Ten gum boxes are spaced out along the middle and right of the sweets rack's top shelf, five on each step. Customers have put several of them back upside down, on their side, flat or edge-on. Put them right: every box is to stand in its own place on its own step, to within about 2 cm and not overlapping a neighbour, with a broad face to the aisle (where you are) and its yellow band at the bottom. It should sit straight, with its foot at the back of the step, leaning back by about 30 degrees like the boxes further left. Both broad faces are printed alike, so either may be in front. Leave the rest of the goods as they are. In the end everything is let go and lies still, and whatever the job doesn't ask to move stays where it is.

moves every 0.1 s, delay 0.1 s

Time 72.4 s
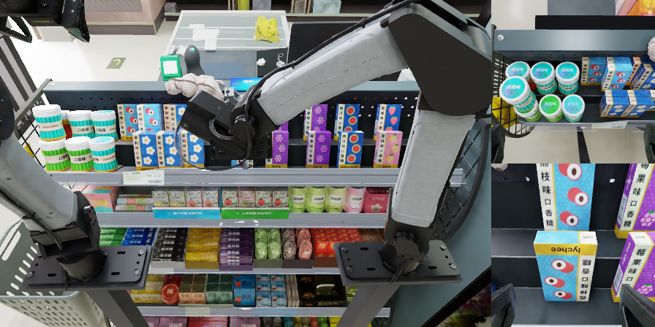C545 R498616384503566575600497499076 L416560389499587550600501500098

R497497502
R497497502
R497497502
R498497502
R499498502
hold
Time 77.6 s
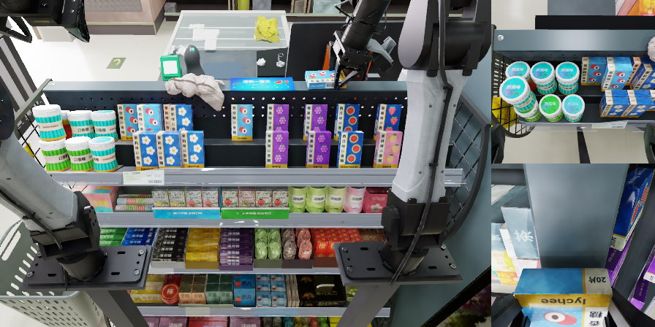C545 R555600421478598505502505400052 L416560389499587550600501500098

R498489498
R498490498
R498490498
R499490498
R499490498
R499491499
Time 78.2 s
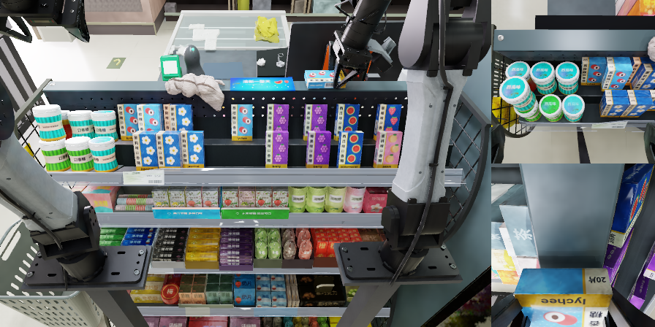C545 R554599421478597505501505400052 L416560389499587550600501500098

R500493500
R500496501
hold
hold
hold
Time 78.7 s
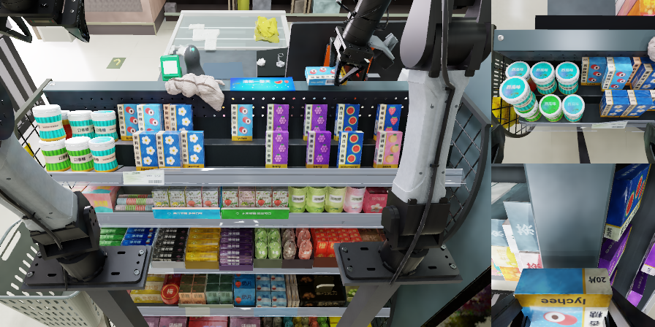C545 R554597421477597506501506400052 L416560389499587550600501500098

R499502501
R499504500498500500500
R499508500497500500500
R500512499495500500500
R500515499495500500500
R500517500494500500500
R500517500495500500500
R500517501495500500500
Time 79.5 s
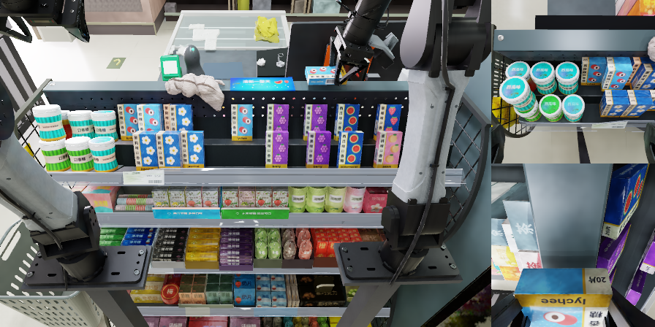C545 R554597420477597506501506400052 L416560389499587550600501500098

R500516501495500500535
R500516501495500500535
R500516501495500500521
R501516500495500500500
R501515500496500500500
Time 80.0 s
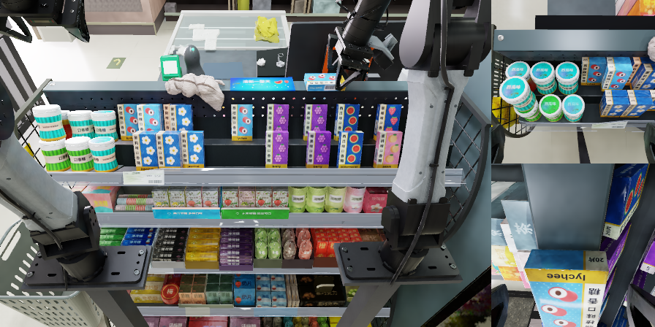C545 R554598421477597504501505400086 L416560389499587550600501500098

R501509500
R502498498500499499500
R502491496501497499500
R502476497507486496500
R502461498514475493500
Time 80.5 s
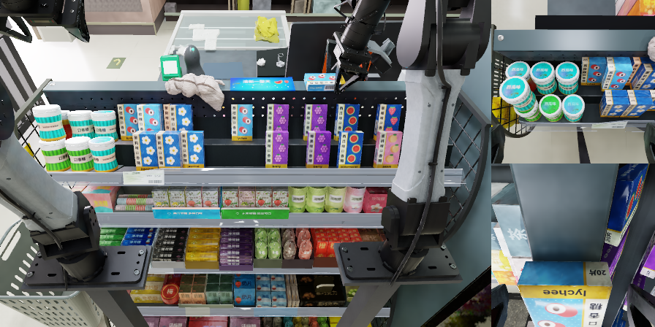C545 R554599420477597502502502400086 L416560389499587550600501500098

R500458501520455487500
R498461499523439482500
R496470498522429478500
R497477498520424476500
R498482500517422475505
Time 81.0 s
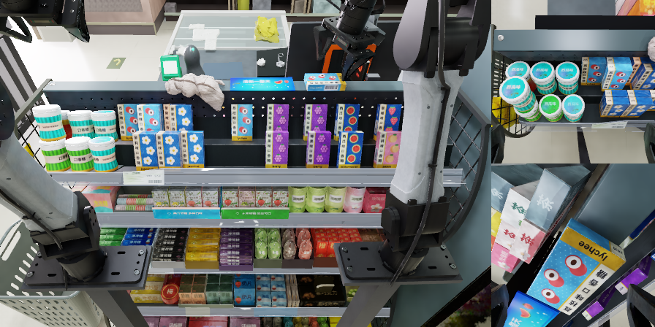C545 R551591421486599510559516421086 L416560389499587550600501500098

R499485501514422474505
R499486502512422473506
R498485503510421473500
R498485503508421472505
R498484504506421472500
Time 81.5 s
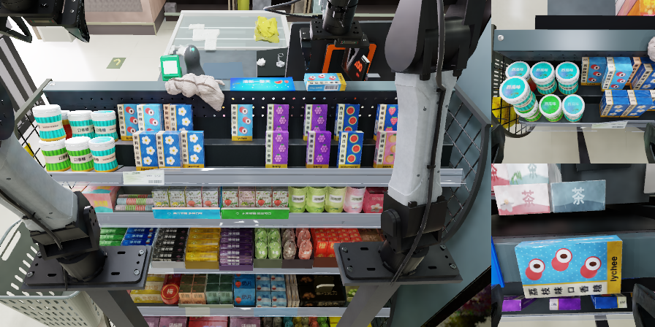C545 R547590420502599513600498504095 L416560389499587550600501500098

R498484504503422472500
R497484505501422471500
R496485505498425471500
R494487506496427472500
R494495505494438476500
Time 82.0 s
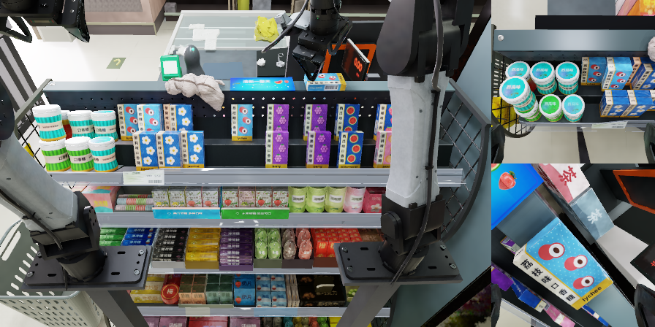C545 R544588420516597520551475582097 L416560389499587550600501500098

R495507504492449479500
R497519503492468486500
R498528503492483492500
R500532503493492496500
R500532503495497498500
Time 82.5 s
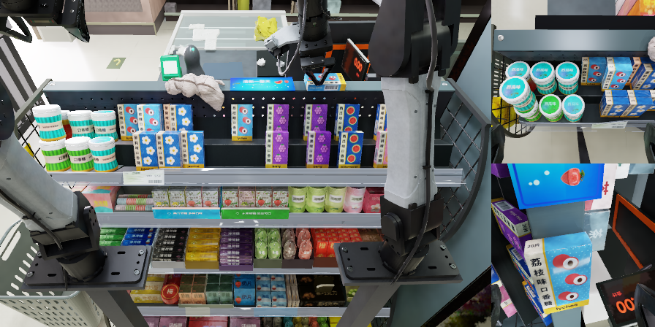C545 R541592420523595519501480598097 L416560389499587550600501500098

R500524503497498499500
R500517503
R499509504
R500506503
R500503502
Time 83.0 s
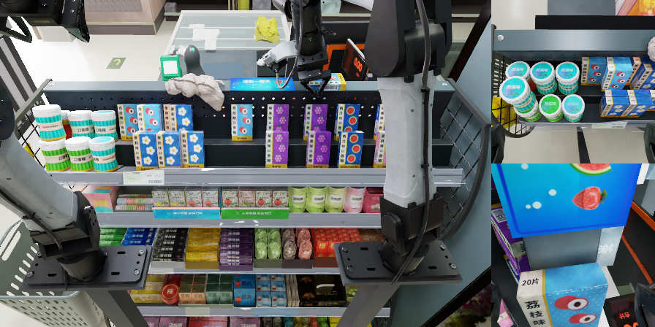C545 R541600420525596516499483599097 L416560389499587550600501500098

R500503501
R500503500
R500503500
R500503500
hold
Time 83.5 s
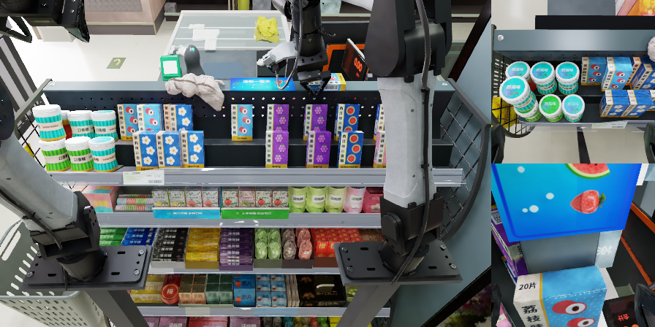C545 R541600421524596517499483599097 L416560389499587550600501500098

hold
hold
hold
hold
hold
R501499499499501500460
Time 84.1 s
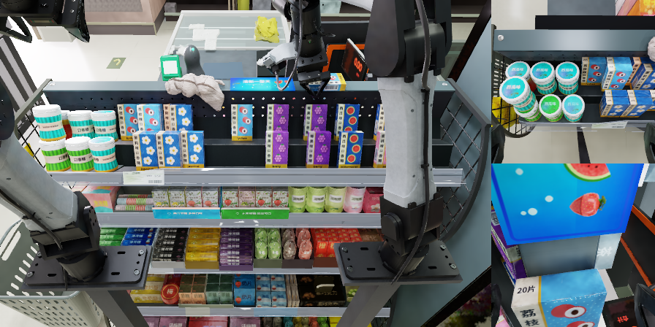C545 R541601421524596517498483599097 L416560389499587550600501500098

R501499500499501500460
R501499500499501500467
R501499500499501500488
R500499500500501500492
R500499501500500500493
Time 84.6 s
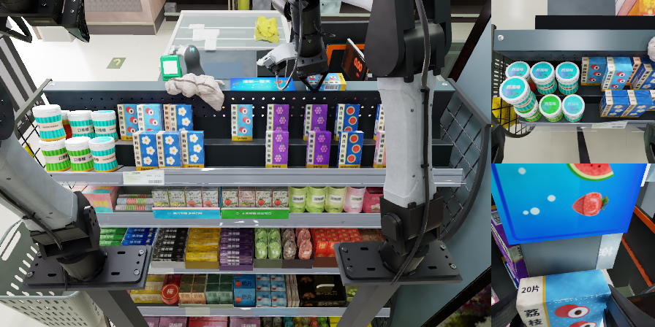C545 R541601421525596516498484599053 L416560389499587550600501500098

R500499500500500500493
hold
R501492501502501500490
R501486501504503499504
R496472499512511501500
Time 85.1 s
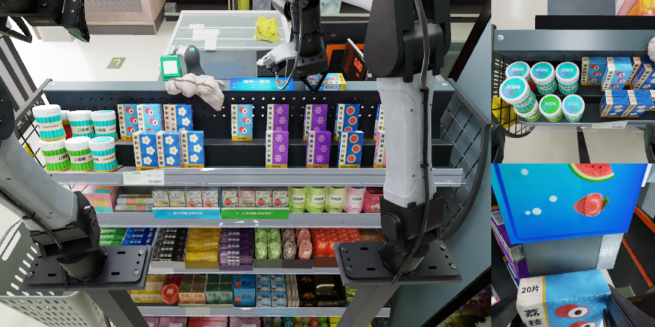C545 R541600421524596516498484599052 L416560389499587550600501500098

R492461496519519503500
R481461489528531509500
R470459483537541515500
R463471478539546520500
R461485481539550524500
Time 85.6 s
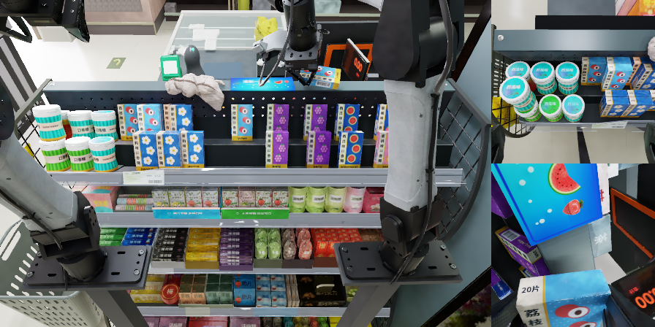C545 R534592416525592529526465590052 L416560389499587550600501500098

R461496485538551527500
R462500486538551529500
R461496487539550533500
R461491487541549536500
R460489487541547540500
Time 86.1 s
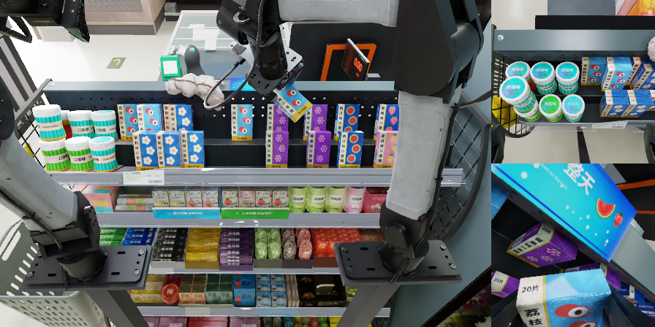C545 R516597403524583550578453541052 L416560389499587550600501500098

R460489487540545541500
R461494487536538540500
R463498488532533537500
R473512494524523528500
R481524500518515519500
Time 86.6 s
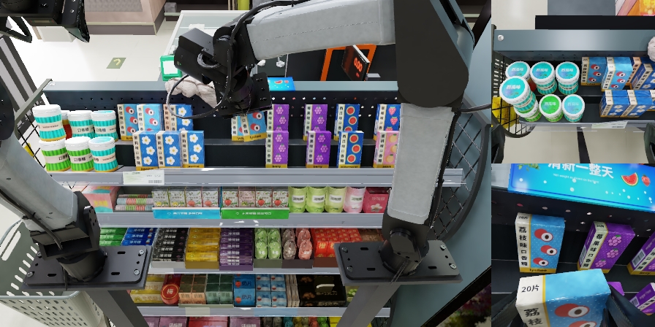C545 R500600394517571568598482494052 L416560389499587550600501500098

R491534504512508510500
R495536506509505505500
R496524507509503504500
R496513508509502505500
R496502507509502505500
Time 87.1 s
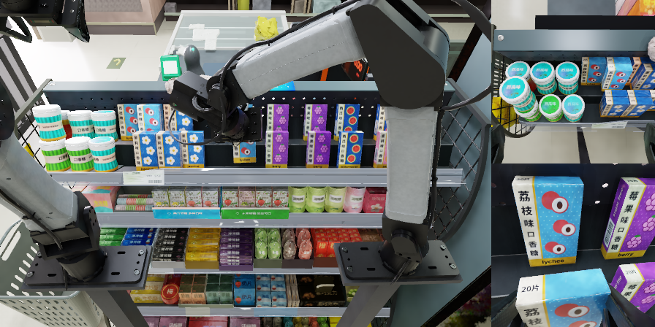C545 R499615393518570569598486488052 L416560389499587550600501500098

R497496507509502504500
R498494506508502503500
R500494505507502501500
R501495504507502501500
R501495504507502501500
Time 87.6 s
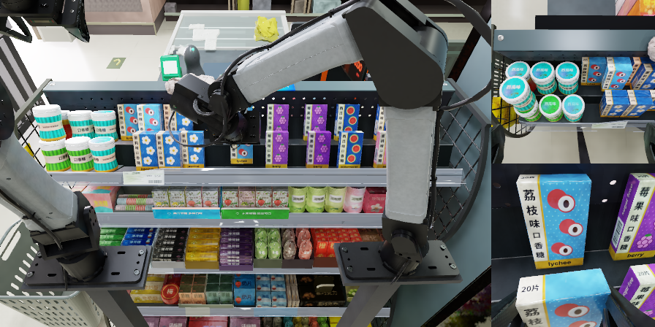C545 R498616394516569570599489487052 L416560389499587550600501500098

R501496503506501500500
R501497502504500500500
R500497501
R500497500
R499497500
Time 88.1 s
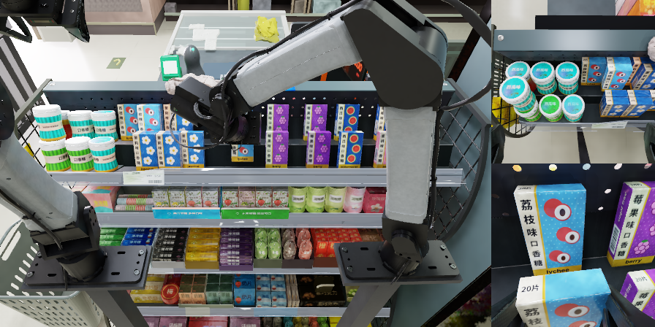C545 R499615395518566573598490485052 L416560389499587550600501500098

R499497499
R500497499
R500498499
R500498500
R500498500
R500498500
R500498500
R500498500
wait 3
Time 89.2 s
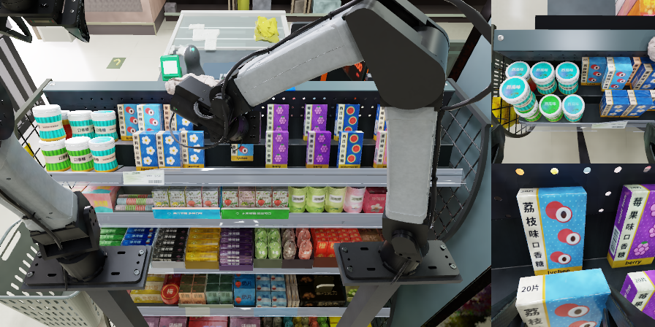C545 R498615395517565574599490486052 L416560389499587550600501500098

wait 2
R500503500501500500500
R501505500502501500500
R501513500503501500500
R500518500505501500500
R499518500505501500500
R498517500505501500500
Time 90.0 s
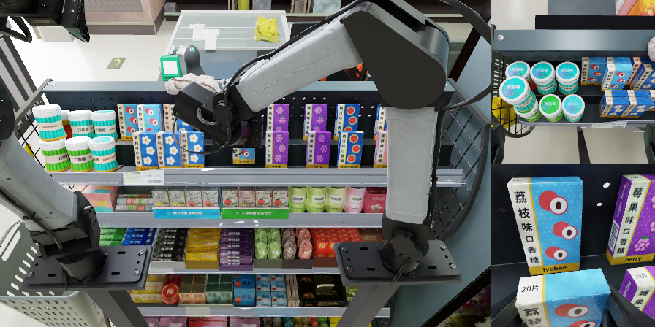C545 R499618394517564575599491486052 L416560389499587550600501500098

R497514502504501500500
R498512502
R499511502
R500510501
R501510501501501498525
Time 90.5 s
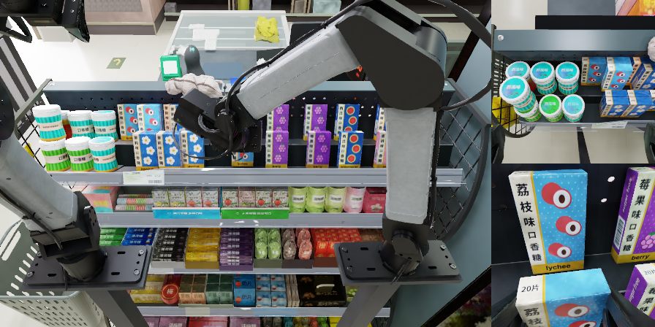C545 R499619394515562577599493486052 L416560389499587550600501500098

R501511500500501498525
R501510500500501498515
R501507499
R500503499
hold
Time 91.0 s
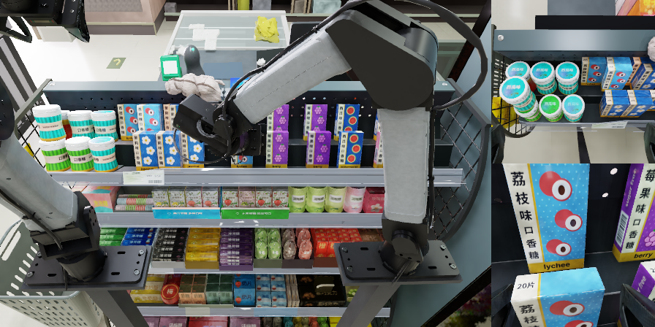C545 R499621394517561577598491485076 L416560389499587550600501500098

R503496497499500498500
R507491495498500496500
R508475493497500495500
R508458492498500496500
R501444494500500500500
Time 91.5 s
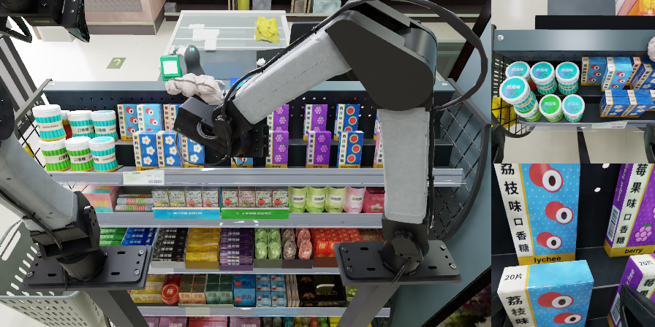C545 R501621393520562575598486485076 L416560389499587550600501500098

R498437494501500503500
R502448495499499503500
R508461495496498501500
R523463494491495500500
R532458493487493500500
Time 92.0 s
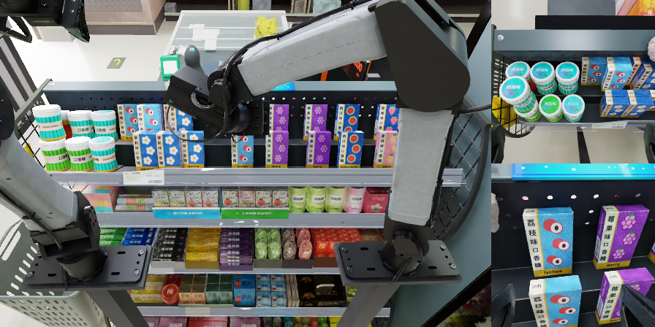C545 R500605391518563576598488486076 L416560389499587550600501500098

R542446493485492502500
R549442492483491503500
R548442490482490503519
R547443488481489503519
R545445485481487503514
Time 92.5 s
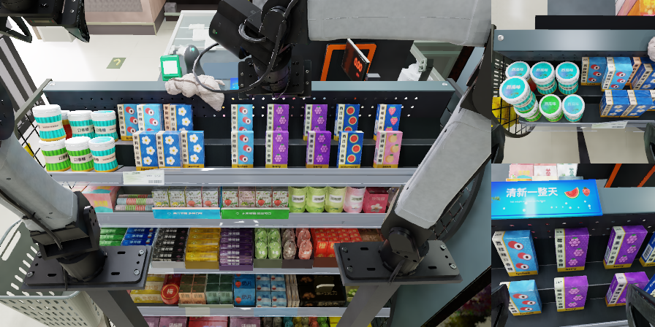C545 R517584392513573567599491491090 L416560389499587550600501500098

R545446483481487504500
R543447485484487505500
R540448488487488507500
R531466490491490507500
R523484491494492506500
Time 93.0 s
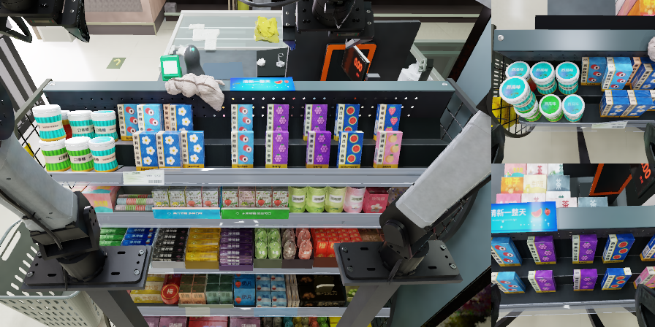C545 R536562393505582557600497495098 L416560389499587550600501500098

R511502490495493504500
R504507492497495504500
R499505493499495504500
R497498496501496505500
R496492498503496505500
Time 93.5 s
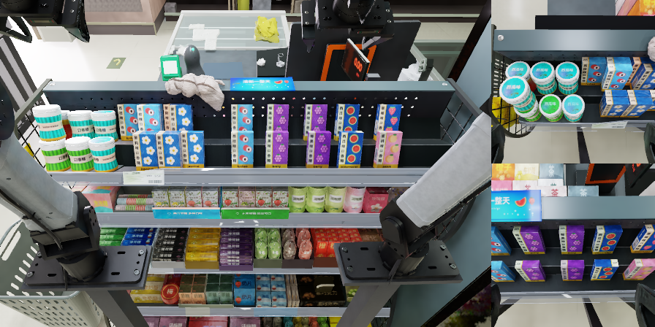C545 R541564392504586551600497498098 L416560389499587550600501500098

R496490498503497506500
R497490497503497505500
R497491497503497505500
R498492498503498504500
R498495499501498503500
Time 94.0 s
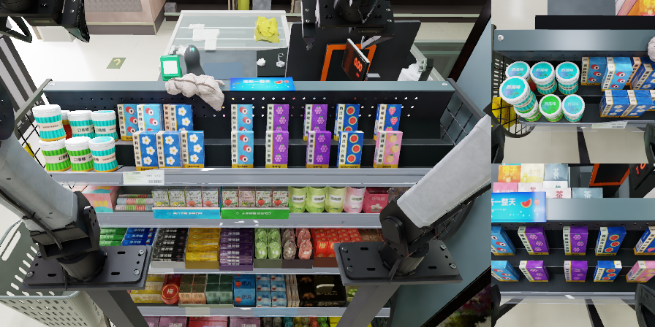C545 R541563391500585553600500499098 L416560389499587550600501500098

hold
R499501501
hold
hold
hold
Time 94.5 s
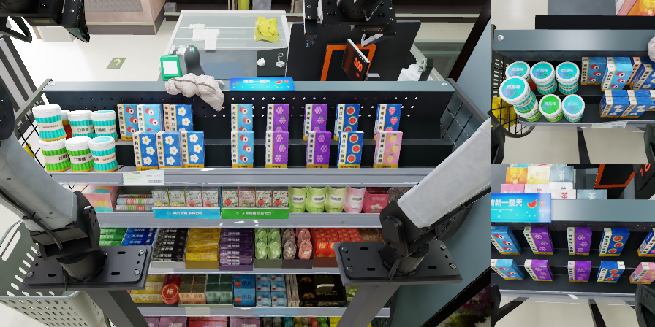C545 R541562391497585553600502501098 L416560389499587550600501500098

hold
hold
hold
hold
hold
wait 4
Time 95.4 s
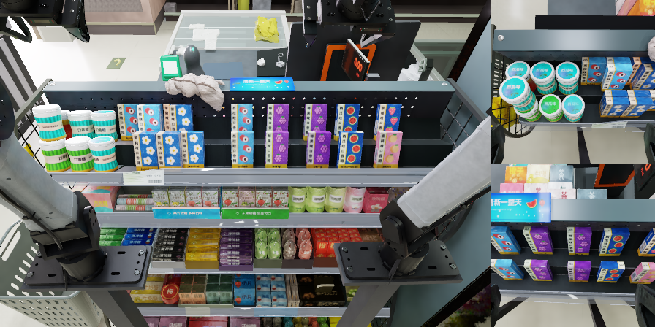C545 R540562391498585553600502501098 L416560389499587550600501500098

hold
hold
hold
hold
hold
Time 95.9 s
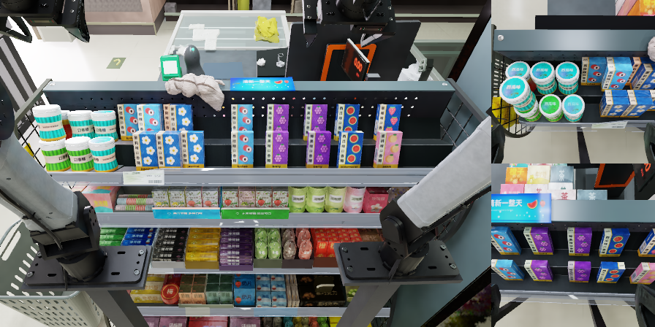C545 R540562391498585553600502501098 L416560389499587550600501500098

done
